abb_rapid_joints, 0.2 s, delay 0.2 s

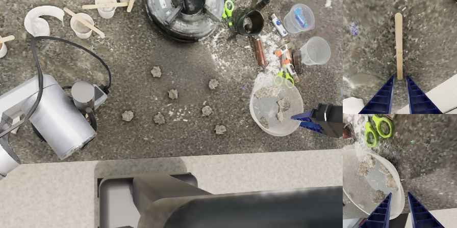R joints 21 -49 -21 -119 -75 84 -57, 205 -353 51, 20 32 -93, -49 -79 -38, 34. L joints -6 66 -30 -133 49 86 82, 192 286 12, 0 0 -100, -72 -70 0, 26. Camera 147 204 734, 11 -25 -96, -4 -97 24
T_ROB_R: MoveAbsJ [20.7,-49.1,-21.3,-119.4,-75.2,84.4,-56.6], vmax, fine, tool0;
T_ROB_R: g_MoveTo 33.5;
T_ROB_L: MoveAbsJ [-6.4,66.5,-29.9,-133.3,49.3,86.4,81.9], vmax, fine, tool0;
T_ROB_L: g_MoveTo 26.4;

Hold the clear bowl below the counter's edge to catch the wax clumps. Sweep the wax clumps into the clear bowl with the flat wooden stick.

T_ROB_R: g_MoveTo 0.0;
T_ROB_L: MoveAbsJ [-6.4,66.6,-30.0,-133.2,49.3,86.3,81.9], vmax, fine, tool0;
T_ROB_L: g_MoveTo 0.0;
